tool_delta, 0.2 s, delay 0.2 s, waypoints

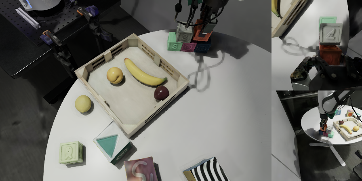R 244 469 495, -2 100 0, 9 0 100, 54. Camera 571, 0 89 46, 100 0 0

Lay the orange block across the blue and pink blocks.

R504502514500497499460
